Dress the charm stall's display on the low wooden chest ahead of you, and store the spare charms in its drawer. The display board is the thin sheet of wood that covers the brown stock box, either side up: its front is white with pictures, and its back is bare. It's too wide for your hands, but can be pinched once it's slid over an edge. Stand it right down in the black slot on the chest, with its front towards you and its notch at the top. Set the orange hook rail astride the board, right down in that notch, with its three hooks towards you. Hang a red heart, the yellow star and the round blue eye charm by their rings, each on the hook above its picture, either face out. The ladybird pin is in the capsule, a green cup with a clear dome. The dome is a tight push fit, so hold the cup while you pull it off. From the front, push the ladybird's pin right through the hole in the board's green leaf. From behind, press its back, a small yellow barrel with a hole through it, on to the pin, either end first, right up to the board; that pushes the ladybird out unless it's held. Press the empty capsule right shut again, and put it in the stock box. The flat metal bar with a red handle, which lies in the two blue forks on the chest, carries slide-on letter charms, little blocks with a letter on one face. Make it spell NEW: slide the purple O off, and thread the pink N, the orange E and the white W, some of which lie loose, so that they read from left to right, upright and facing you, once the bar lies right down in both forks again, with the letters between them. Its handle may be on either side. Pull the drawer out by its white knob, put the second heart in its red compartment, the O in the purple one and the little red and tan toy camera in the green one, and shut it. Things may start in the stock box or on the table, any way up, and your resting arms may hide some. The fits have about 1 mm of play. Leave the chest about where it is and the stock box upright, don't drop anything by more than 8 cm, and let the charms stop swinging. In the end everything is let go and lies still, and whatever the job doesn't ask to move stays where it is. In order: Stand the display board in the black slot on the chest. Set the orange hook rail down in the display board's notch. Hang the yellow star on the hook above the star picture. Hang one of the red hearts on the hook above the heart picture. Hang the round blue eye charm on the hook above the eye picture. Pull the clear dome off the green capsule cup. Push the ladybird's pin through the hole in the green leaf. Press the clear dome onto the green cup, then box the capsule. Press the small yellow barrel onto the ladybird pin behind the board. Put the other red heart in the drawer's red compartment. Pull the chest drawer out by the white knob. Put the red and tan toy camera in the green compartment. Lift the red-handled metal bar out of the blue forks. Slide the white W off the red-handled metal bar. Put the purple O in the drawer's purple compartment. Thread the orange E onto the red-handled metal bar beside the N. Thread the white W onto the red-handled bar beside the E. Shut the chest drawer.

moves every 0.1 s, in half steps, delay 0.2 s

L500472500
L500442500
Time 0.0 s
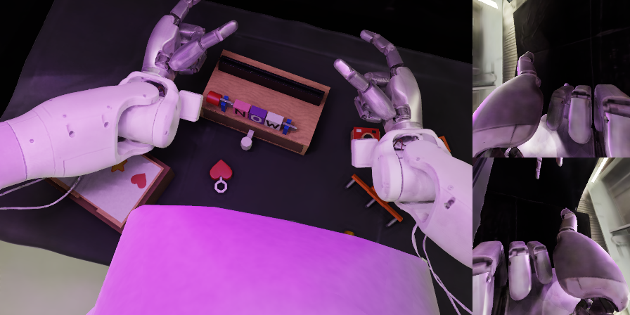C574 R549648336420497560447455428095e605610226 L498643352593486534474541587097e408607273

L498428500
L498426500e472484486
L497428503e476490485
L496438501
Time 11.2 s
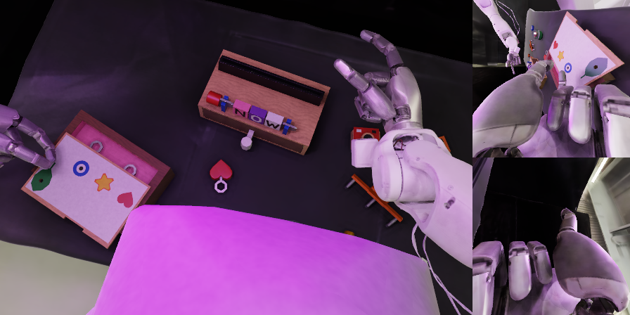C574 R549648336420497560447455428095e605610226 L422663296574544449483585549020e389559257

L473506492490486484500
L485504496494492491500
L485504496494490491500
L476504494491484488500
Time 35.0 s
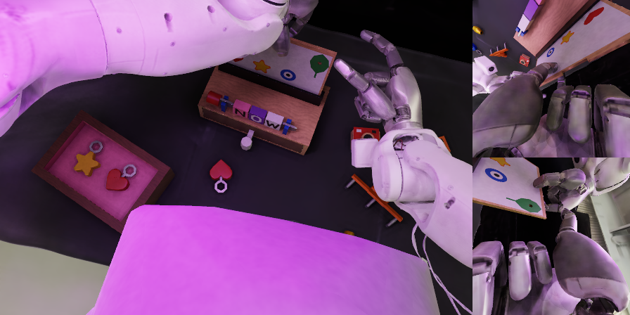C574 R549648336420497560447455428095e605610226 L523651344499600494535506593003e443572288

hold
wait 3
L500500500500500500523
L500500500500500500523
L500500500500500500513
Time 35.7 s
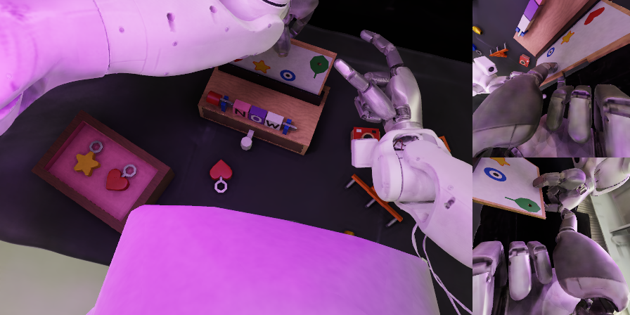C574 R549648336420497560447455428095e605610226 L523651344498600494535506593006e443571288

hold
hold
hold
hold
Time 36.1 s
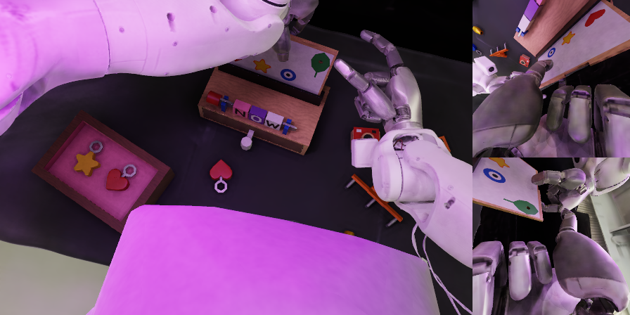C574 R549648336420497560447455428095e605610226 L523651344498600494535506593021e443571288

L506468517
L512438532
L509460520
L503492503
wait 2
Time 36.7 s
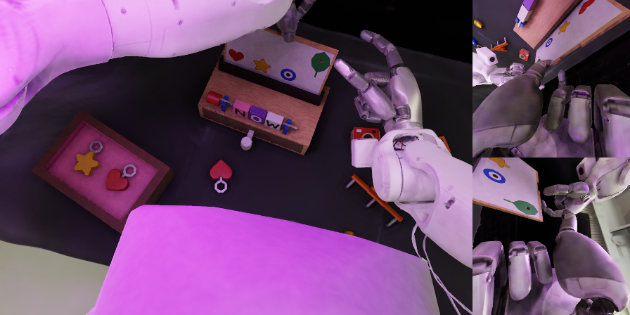C574 R549648336420497560447455428095e606610226 L524644348499600494535506593021e445569287

hold
R508510490497498495500e507494494
R529540458488490484500e525476475
R560574415477484473500e544456452
R591600377467482465500e552442428
R610612342456482463500e550436412
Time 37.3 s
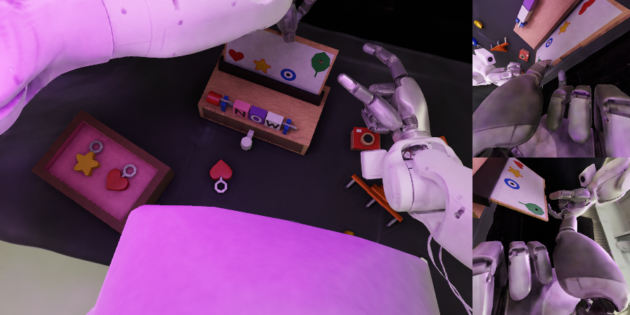C574 R554657326417512554447454428095e610605220 L524644348498600494535506593021e445569287

R611606321451486469500e542436401
R595586323455492478500e528446405
R569566345464496486500e515460420
R539536406478500493500e507478451
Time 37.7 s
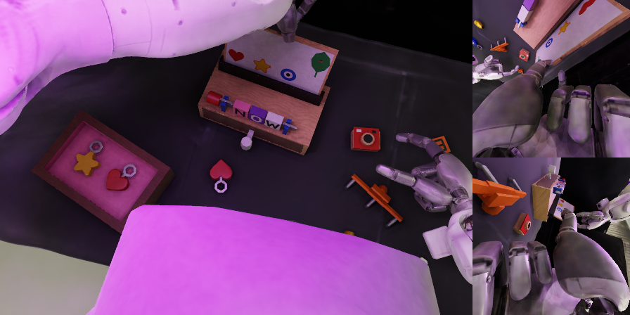C574 R576680289418546534443444439095e619594203 L524644348498600494535506593021e445569287

R514510466491500498500e502492481
R503500495
hold
hold
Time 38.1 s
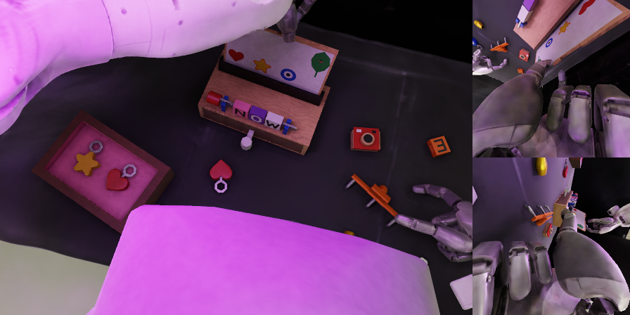C574 R581684277419552529442440445095e620589195 L524644348498600494535506593021e445569287

hold
R494504501500500500460
R488508503500500500460
R487508505500500500460
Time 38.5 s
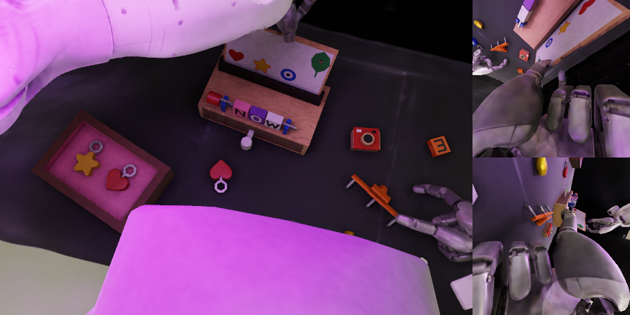C574 R581684277419552528442440445070e620590195 L524644348498600494535506593021e445569287

R489506505500500500476
R491506504500500500492
R492506502
R492504502
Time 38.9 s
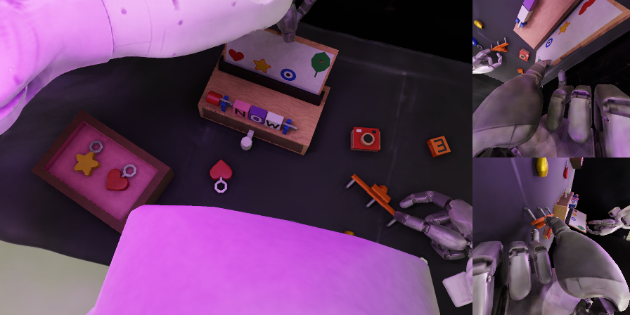C574 R578686278419552528442440445027e620591197 L524644348498600494535506593021e445569287

R493504504
R495504503
R496504501
R494504501
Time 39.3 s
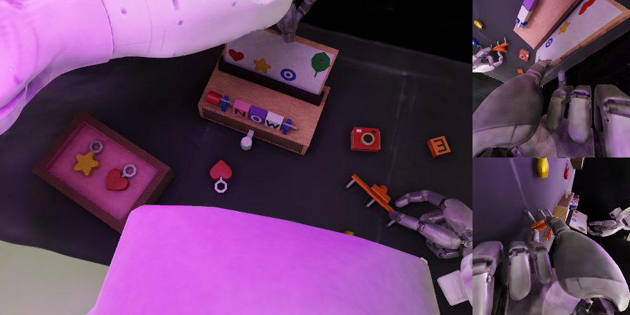C574 R577687279419552528442440445027e620591199 L524644348498600494535506593021e445569287

R495504503
R495504503
R494502501
R496502501
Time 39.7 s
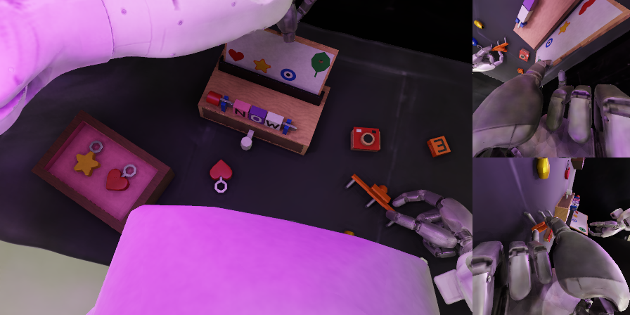C574 R576688279419552528442440445027e620592200 L524644348498600494535506593021e445569287

R496504501
R495504503
R495504503
R494502501
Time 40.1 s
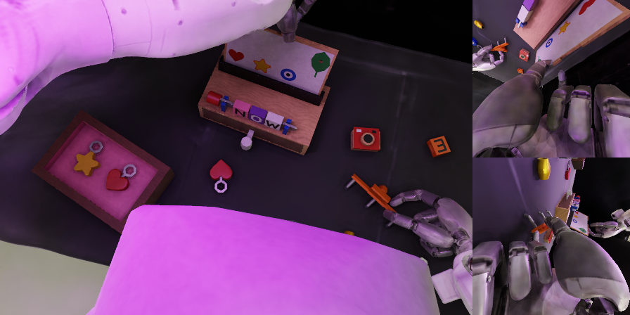C574 R574688279419552528442440445027e619592201 L524644348498600494535506593021e445569287

hold
hold
hold
hold
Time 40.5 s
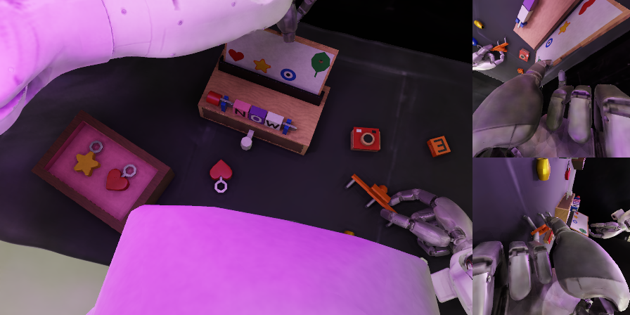C574 R574688280419552528442440445027e619593201 L524644348498600494535506593021e445569287

R500502500500502500472
R500502500500502500472
R502502500500500498492
R502502500500500498492
R502502500500500500492
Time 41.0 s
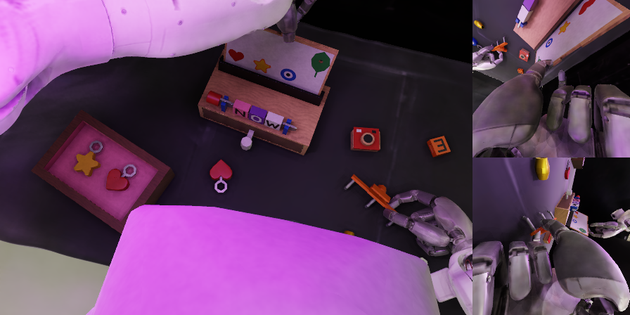C574 R573688280419552529442440445010e619593201 L524644348498600494535506593021e445569287

hold
hold
hold
hold
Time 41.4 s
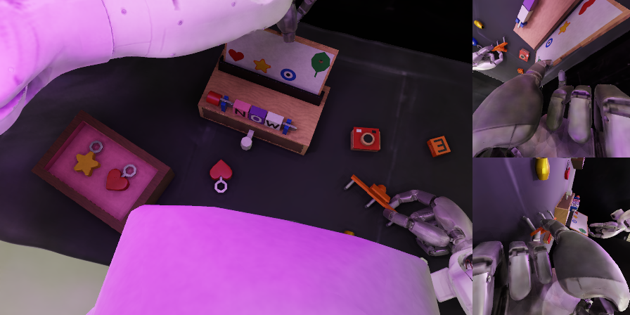C574 R573688280419551529442440444010e619592200 L524644348498600494535506593021e445569287

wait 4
R502466500
R501432498
R504452501
R504490501
hold
hold
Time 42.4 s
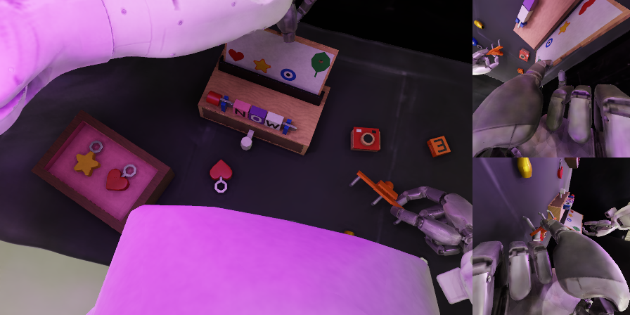C574 R574680280419552529442440445010e620589195 L524644348498600494535506593022e445569287

L504494491492500494500e492504500
L512476466472500480500e472514503
L517446444454502462500e449524502
L514410439445504450500e434528498
L500384449446506445500e433528494
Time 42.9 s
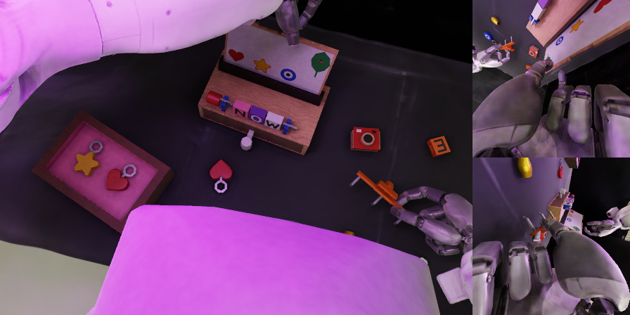C574 R574680280419552529442440445010e620589195 L526639342510597479537516591022e441571287

L489384462457508451500e442524491
L485422481476504469500e463516493
L492472494491502488500e485506497
L498496499
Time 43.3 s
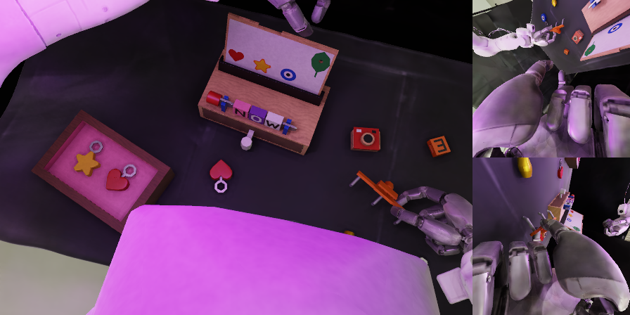C574 R574680280419552529442440445010e620589195 L526615332541573445551531580022e429576287

hold
hold
hold
L504504493498500499500e500504500
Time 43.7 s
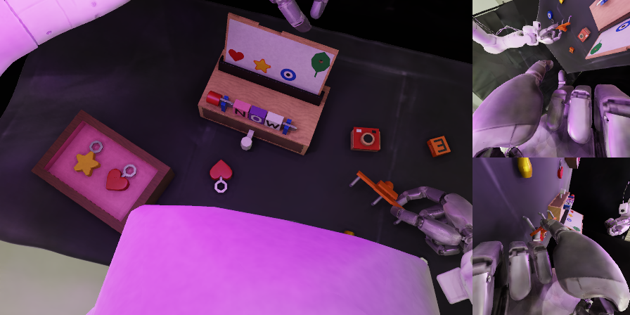C574 R574680280419552529442440445010e620589195 L526615331542572444552531579022e427578286

L515512476487502491500e498520500
L526524455474504478500e498540500
L534530436461506468500e496558499
L535528426452504462500e497574495
L532522422442502455500e493586487
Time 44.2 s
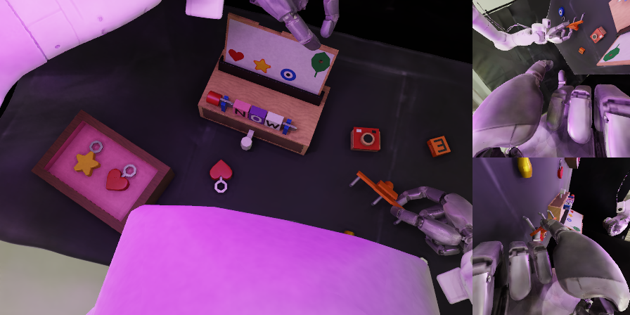C574 R574680280419552529442440445010e620589195 L530618324548558434558535573022e427583286

L524514428436496450500e490594478
L512510441431490447500e486600468
L497508462429484445500e486600458
L481512482428476448500e481596447
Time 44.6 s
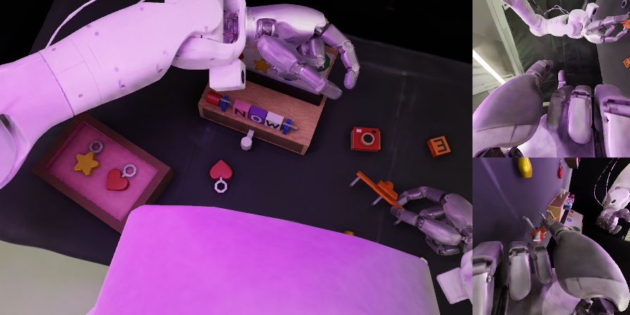C574 R574680280419552529442440445010e620589195 L537621307561495421574541554022e425604281

L467522500428470452500e479590439
L456534513434466458500e480578435
L446546522438464466500e478568433
L440556523441464471500e480558433
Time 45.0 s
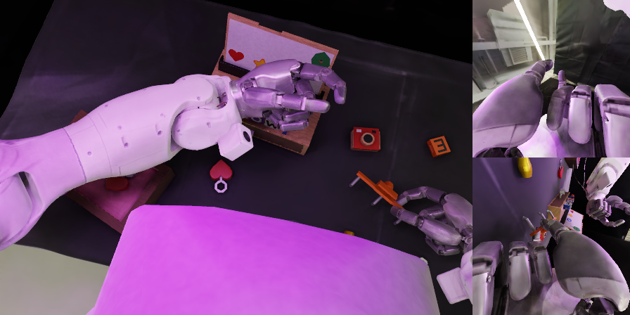C574 R574680280419552529442440445010e620589195 L532624305562442448578539549022e421621271

L441558519451468477500e481546439
L448556513461472483500e485534448
L459546510470478489500e489522462
L476528504482488494500e492512477
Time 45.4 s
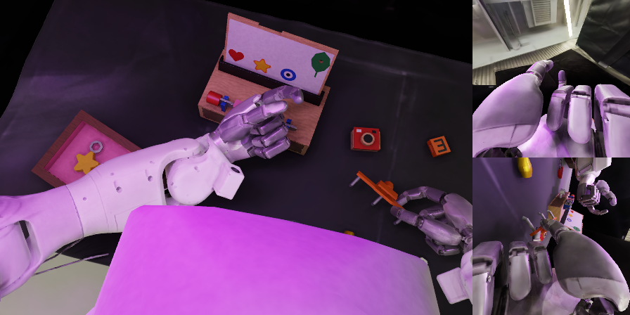C574 R574680280419552529442440445010e620589195 L518636310554416496573544553022e417633257

L492510500493496498500e496504493
hold
hold
hold
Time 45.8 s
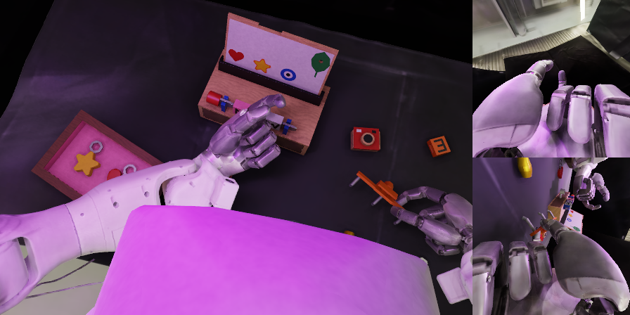C574 R574680280419552529442440445010e620589195 L516639310551414506571546553022e416635253

hold
R496500501499500502492e500500502
R486498503494500508492e499502506
R475496506490502517492e499504513
R463492509488502526492e498508519
R449486512486502534492e497512523
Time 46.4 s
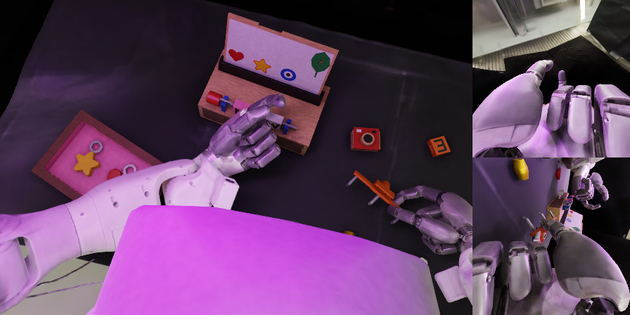C574 R572680280417549527445436447010e620589196 L516639310551414506571546553022e416635253

R440480515483502541492e496514528
R434472518482502545492e495514532
R430460523483502549492e494516532
R428450526484502553492e492518533
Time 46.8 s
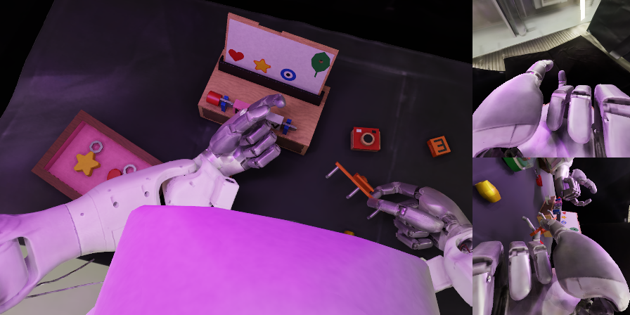C574 R560676283407527524465417456010e619592202 L516639310551414506571546553022e416635253

R433444529485502555492e490518535
R438438532487504557492e488520534
R446434532489504556492e487520532
R456436531492504551492e489518530
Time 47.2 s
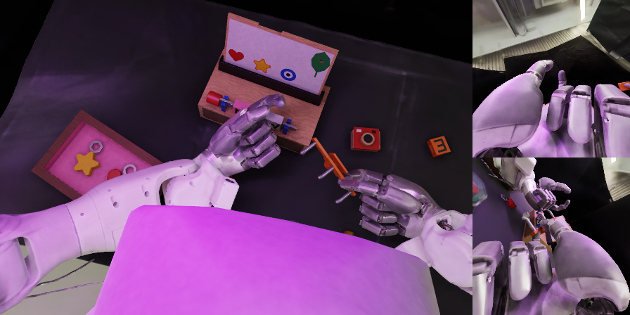C574 R544663290405485526506405468010e617596210 L516639310551414506571546553022e416635253

R464438531493504547492e488518526
R474444529494504543492e489516521
R483454525496504534492e490512519
R490466519498504525492e493508514
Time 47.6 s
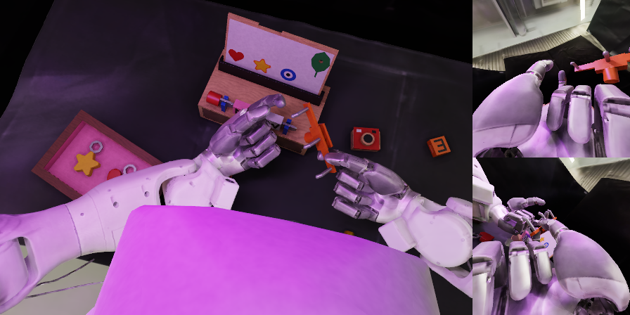C574 R537650296415456530536411472010e615599215 L516639310551414506571546553022e416635253

R496482509499502515492e496506507
R499494502e499502502
hold
hold
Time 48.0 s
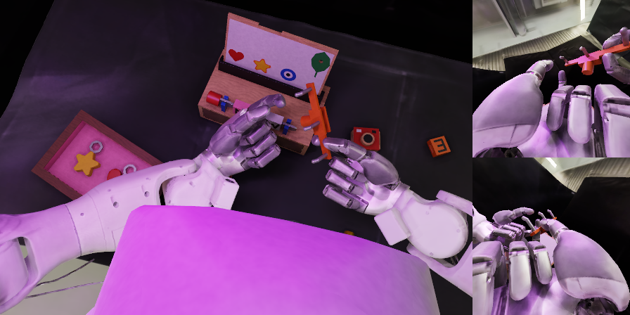C574 R535644299424444532549417472010e614601217 L516639310551414506571546553022e416635253

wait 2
R493494504 L500510500500500500512
R485490508 L500518502500500500512
R483488508 L502518500500500500505
R485490506 L501516498e511524470
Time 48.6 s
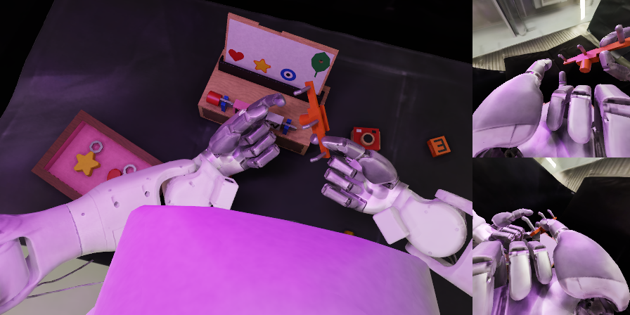C574 R533643300424444532549417472010e613601218 L515641311551414506571546553032e417636252

R489490505 L501516498e513528462
R489490507 L500518498
R491494506 L500510500
R493496504 L502504500
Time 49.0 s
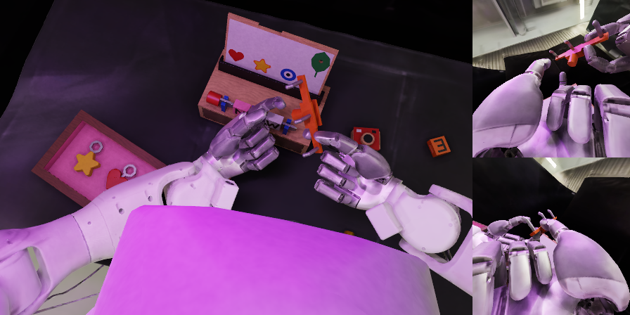C574 R530641301424444532549417472010e613601219 L515645311551414506571546553032e419640248

R493494504 Le508516475
R493494504 Le509518469
R495494503 L501504496
R495494503
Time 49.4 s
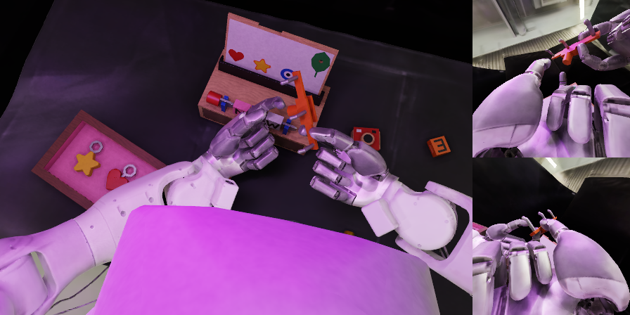C574 R529640302424444532549417472010e613601220 L515646311551414506571546553032e420641246

R495496503
R494496501 Le508514475
R494496501 Le510516473
R495496503
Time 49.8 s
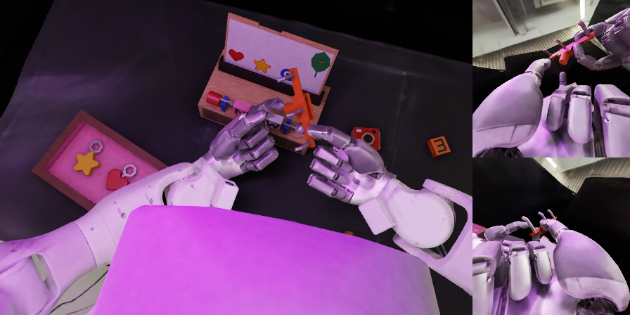C574 R528639302424444532549417472010e613600220 L515645311551414506571546553032e421642245

R497496503
R497496503
R495496503
R495496503 Le510510481
